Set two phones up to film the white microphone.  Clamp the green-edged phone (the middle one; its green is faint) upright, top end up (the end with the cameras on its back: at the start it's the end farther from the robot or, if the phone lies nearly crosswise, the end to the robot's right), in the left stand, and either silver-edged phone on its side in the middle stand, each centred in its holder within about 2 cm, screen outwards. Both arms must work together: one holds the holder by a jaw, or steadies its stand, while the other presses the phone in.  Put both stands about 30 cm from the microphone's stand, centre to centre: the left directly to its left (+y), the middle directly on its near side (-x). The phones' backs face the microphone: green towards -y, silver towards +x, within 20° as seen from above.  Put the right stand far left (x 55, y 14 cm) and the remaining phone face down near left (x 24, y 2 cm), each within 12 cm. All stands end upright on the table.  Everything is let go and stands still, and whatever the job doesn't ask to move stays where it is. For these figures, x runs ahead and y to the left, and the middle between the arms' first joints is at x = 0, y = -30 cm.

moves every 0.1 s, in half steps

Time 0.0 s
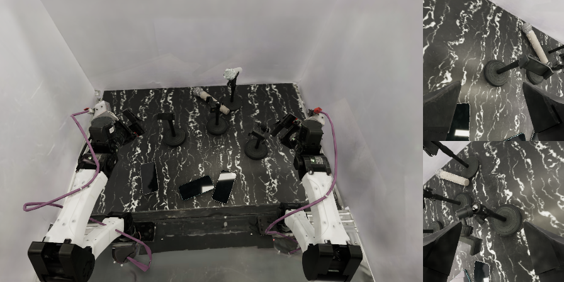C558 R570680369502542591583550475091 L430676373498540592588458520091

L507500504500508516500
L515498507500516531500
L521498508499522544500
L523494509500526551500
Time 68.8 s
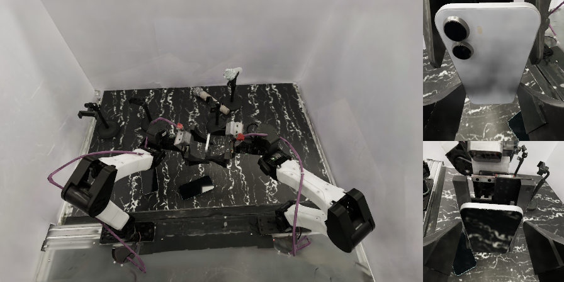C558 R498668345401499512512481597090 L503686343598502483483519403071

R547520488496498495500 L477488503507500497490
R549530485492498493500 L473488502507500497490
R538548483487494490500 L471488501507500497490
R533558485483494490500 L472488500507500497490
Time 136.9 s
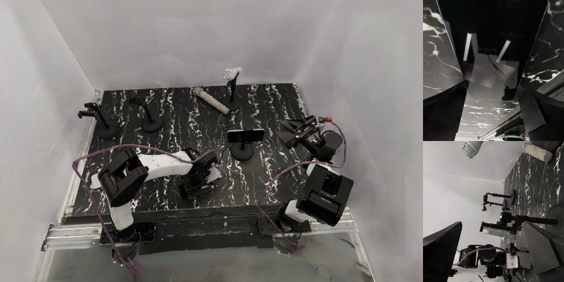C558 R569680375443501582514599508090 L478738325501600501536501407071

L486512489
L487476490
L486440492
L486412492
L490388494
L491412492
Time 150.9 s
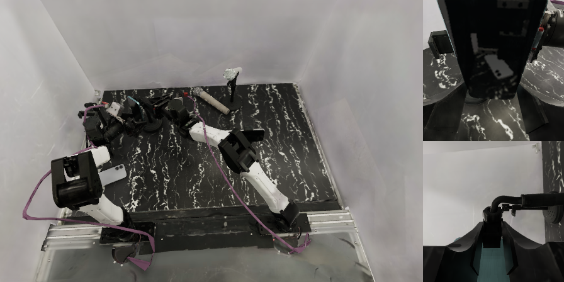C558 R429685412429502570494599492027 L428695395558509581582498442071

R495500492 L492484514506496501490
R494500494 L492484514508496502490
R494500494 L492482514508496502490
R494500494 L493482515508498502490
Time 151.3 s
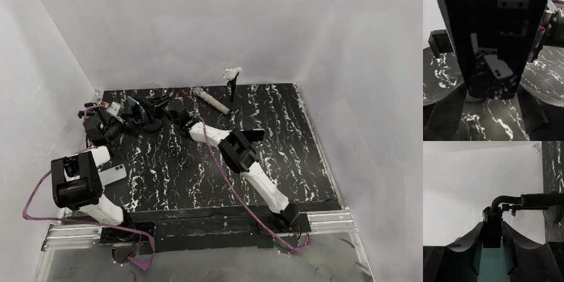C558 R429685412429502570494600492027 L428695395557510581582498443071

R494500494 L495482513508498502490
R495500492 L495482513508498502490
R494500494 L495482513508498502490
R496500495 L495482513508498502490
R496500495 L495482513508498502490
R498500496 L495484513508498502490
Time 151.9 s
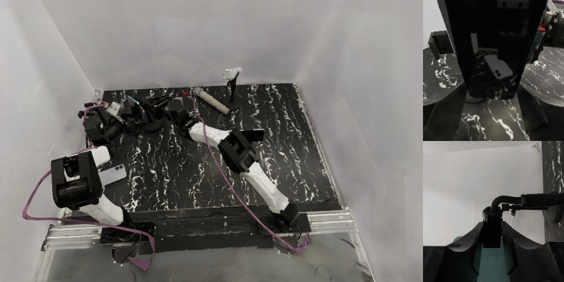C558 R428685412429501570494600492027 L427694396557509582582499443071

R498500496 L495484513508498502490
R498500496 L497488510
R498500496 L497494505
R498500496 L497496505
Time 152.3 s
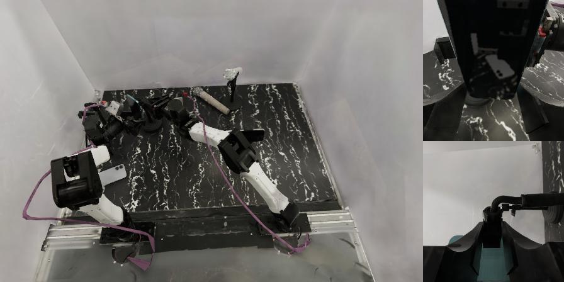C558 R428685412429501570495600492027 L427693396557508582582500443071

R498500496 L499496506
R498500496 L499496506
L497496505
L497498505
L499496506
L499496506
L497498505
L497498505
L499498506
L497514517501498503490
L497528528500496504490
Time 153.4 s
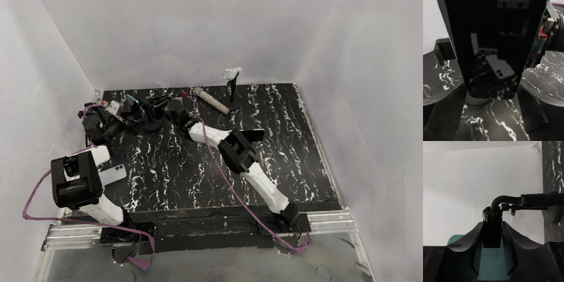C558 R428685411429501570495600493027 L427693397556508582582500443071

L498528527500496504490
L501522529
L503508530
L503500537505500503490
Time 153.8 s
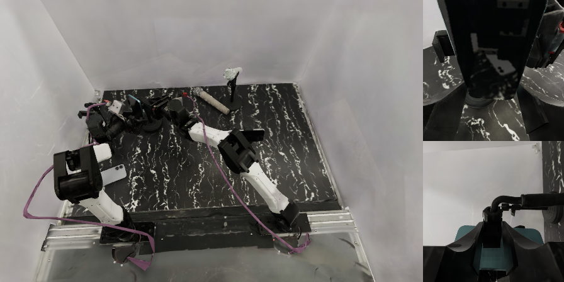C558 R428685411429501570495600493027 L427697401555510583583499445071

L505502538
L504504528
L504502521
L504498516
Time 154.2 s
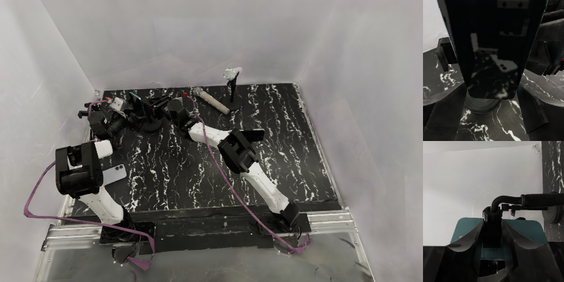C558 R428685412429501570495600493027 L427698404555510583583499445071

L504498516
L506498517
L505492510505502503490
L507484504506504501490
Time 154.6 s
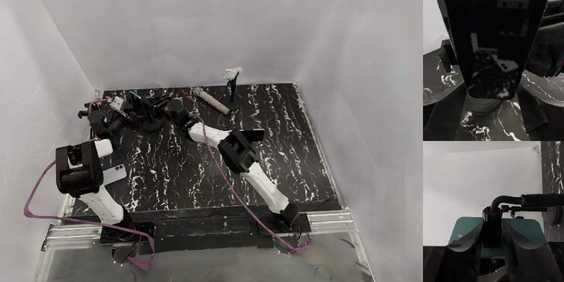C558 R428685412430501571495600493027 L427697405555509583583500445071

R498500496 L506484501506504501490
L505486503506504501490
L506486501506504501490
R498502496 L505486503506504501490
R498500496 L505486503506504501490
L505486503506504501490
L506486501506504501490
L506486501506504501490
R498502496 L505486503506504501490
L505486503506504501490
L506486501506504501490
L506486501506504501490
L506486501
R514496485499504502490 L506486501
R529490471499510502490 L506486501
R544492461499516502490 L505488503
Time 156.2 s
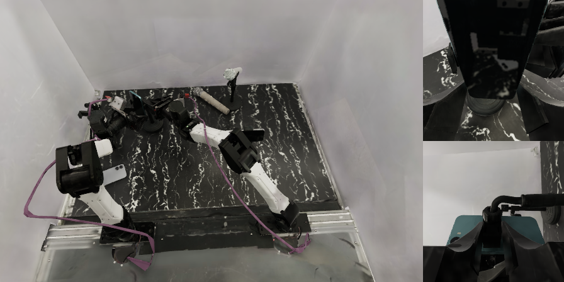C558 R431685410432502573496600493027 L428696405557508582582501442071

R548492459498518503490 L503492502
R547490461499518506490 L491494507502494501490
R544492459500516507490 L477496512501488503490
R543490456500516507490 L462496517501480503490
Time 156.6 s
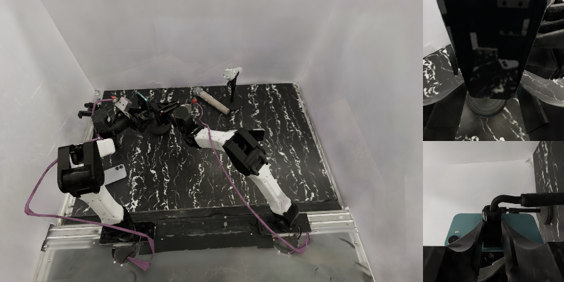C558 R440685406440503580496600493027 L436696401568507573573500432071

R539490458500514507490 L449496523501474503490
R530490462500510507490 L436496529501466503490
R523490465500508507490 L422496537502458504490
R521490468500506507490 L413496541502454504490
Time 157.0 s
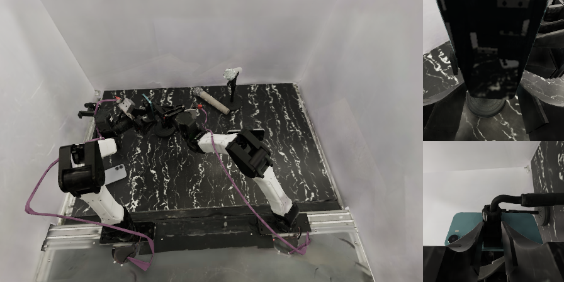C558 R445685402445502584495600494027 L440696398574507567567499426071

R520490470499504506490 L408496545501450505490
R518490471499504506490 L404496547501448505490
R518490474499504506490 L403498549501448505490
R515490479500504507490 L401498548501446505490
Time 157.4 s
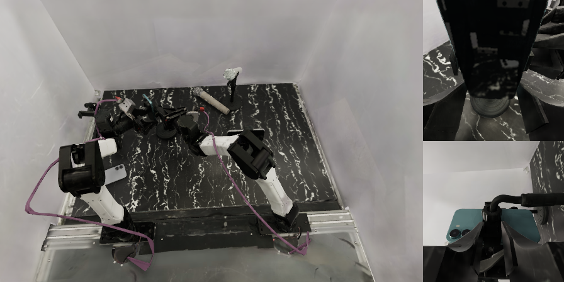C558 R447685400447502585495600494027 L441695398575506566566500425071

R511494486500502504490 L401498548501446505490
R507500492 L401498548500446504490
R506500494 L401498548500446504490
R507500492 L401498548500446504490
R507500492 L401498548500446504490
R507500492 L401498548500446504490
R507500492 L401498548500446504490
R507498492 L401498548500446504490
R507500492 L401498548500446504490
R507500492 L401498548500446504490
R507500492 L401498548500446504490
R507500492 L401498548500446504490
R506500494 L401498548500446504490
R506500494 L401498548500446504490
R507500492 L401498548500446504490
R509494489 L401498548500446504490
R514488485 L401498548500446504490
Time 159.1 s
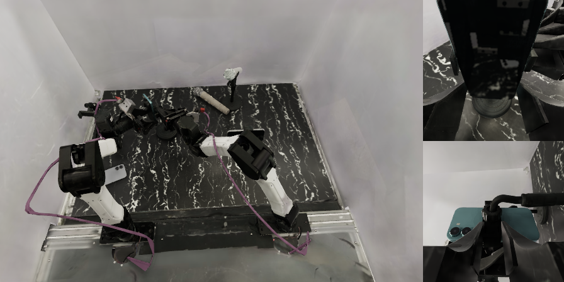C558 R447685399447502585495600494027 L441695398575506566566500425071

R507474481503508511490 L401498548500446504490
R502460478503512514490 L401498548500446504490
R496454476506518517490 L401498548500446504490
R491446476507518520490 L401498548500446504490
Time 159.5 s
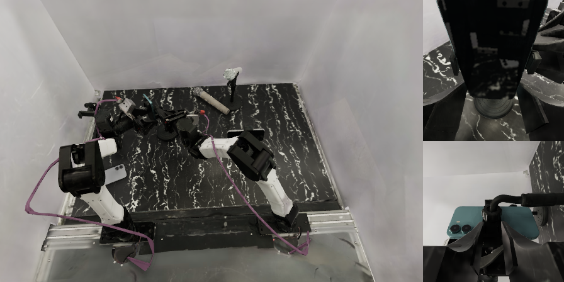C558 R448685397451502587495600495027 L441695398575506566566500425071

R495456481504514516490 L401498548500446504490
R495466485503508514490 L401498548500446504490
R496472488503504511490 L400498550500446504490
R496478491501502510490 L400498550500446504490
